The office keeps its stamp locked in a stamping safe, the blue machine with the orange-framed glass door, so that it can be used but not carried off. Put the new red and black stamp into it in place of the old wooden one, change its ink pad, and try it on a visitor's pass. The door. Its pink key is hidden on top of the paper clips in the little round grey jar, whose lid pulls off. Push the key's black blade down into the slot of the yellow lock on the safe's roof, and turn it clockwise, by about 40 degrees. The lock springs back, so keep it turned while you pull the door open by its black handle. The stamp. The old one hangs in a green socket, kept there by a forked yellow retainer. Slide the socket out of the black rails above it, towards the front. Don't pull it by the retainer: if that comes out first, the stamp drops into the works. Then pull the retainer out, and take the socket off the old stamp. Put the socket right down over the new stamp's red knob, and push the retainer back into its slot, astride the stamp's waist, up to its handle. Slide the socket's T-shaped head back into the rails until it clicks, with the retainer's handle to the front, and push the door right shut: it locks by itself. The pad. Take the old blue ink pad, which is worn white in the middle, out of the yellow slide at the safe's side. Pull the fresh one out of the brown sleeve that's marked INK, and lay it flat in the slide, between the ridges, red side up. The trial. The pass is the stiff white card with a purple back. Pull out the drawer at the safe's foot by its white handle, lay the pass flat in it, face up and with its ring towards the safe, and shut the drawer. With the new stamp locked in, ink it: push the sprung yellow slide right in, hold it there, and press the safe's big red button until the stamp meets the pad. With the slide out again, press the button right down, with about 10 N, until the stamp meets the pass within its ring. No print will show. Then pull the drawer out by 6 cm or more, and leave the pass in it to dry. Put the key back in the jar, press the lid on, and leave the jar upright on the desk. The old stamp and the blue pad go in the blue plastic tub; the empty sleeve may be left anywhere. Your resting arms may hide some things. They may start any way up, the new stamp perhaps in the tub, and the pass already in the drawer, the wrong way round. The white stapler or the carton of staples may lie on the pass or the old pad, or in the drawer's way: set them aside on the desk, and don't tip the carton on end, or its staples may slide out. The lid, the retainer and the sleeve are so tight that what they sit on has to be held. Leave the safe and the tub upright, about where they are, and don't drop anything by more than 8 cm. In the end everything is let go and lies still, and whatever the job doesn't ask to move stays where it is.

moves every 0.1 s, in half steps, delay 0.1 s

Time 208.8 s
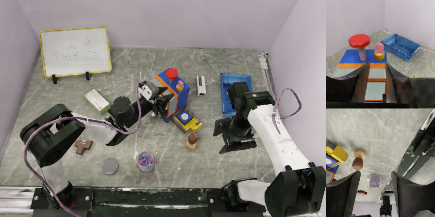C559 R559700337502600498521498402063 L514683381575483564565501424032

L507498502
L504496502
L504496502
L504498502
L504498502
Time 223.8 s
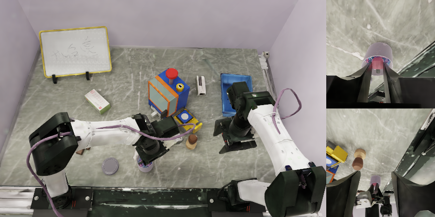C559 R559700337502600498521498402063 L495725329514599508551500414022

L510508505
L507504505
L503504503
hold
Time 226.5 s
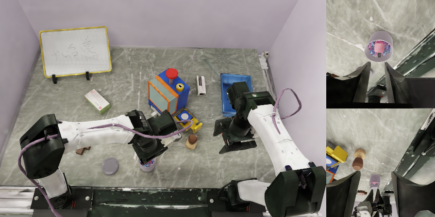C559 R559700337502600498521498402063 L490715328517598510551500414040

L394494473497494506537
L400508486497490506510
L415510496499488501506
L428510501500490500500
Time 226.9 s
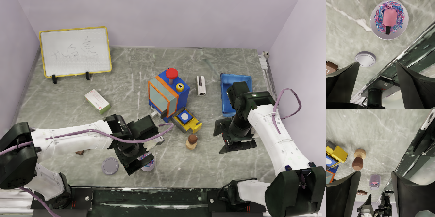C559 R559700337502600498521498402063 L474718324512599508556500417076

L456500505502494496500
L469494507503494494500
L474494507503494494500
L471494504503494494500
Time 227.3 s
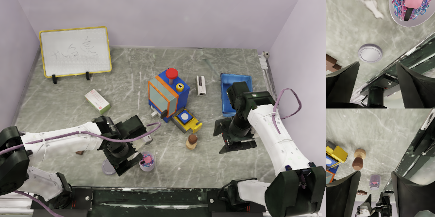C559 R559700337502600498521498402063 L468720325511599509560501420076

L473494503502494496500
L479490503502496496500
L481490503502496496500
L481490503502496496500
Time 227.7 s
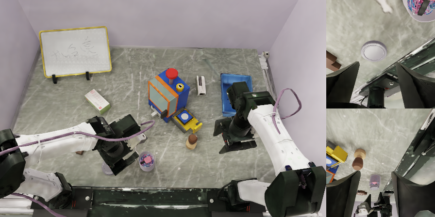C559 R559700337502600498521498402063 L464722325510599509564501423076

L480492502502496496500
L480490502502498496500
L487490501
L492486500
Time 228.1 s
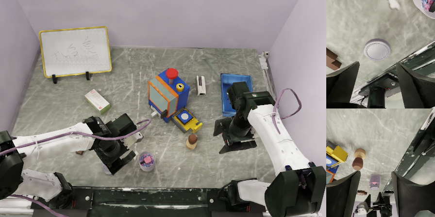C559 R559700337502600498521498402063 L461723326510599510566501425076

L497486500
L499486499
L499486499
L497486497
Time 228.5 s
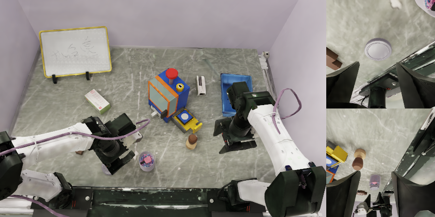C559 R559700337502600498521498402063 L461723326510599510565501424076

L497488497
L496492496
L495498494
L493500495
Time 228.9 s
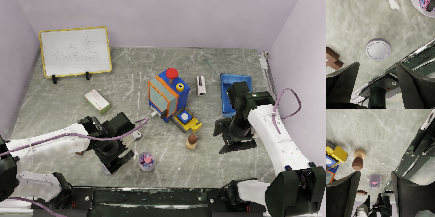C559 R559700337502600498521498402063 L461721326513598511565500424076

L494500497
hold
hold
hold
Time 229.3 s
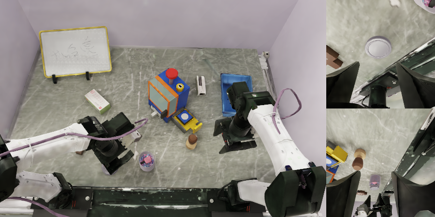C559 R559700337502600498521498402063 L460721325512599510565500424076

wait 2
L501514501
L503528503
L501538504
L503544506
L508534509
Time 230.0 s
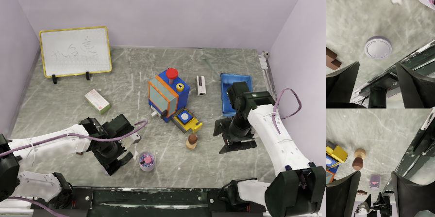C559 R559700337502600498521498402063 L459724325510599509565500424076

L511528512
L512524510504500496500
L508522509
L507524507
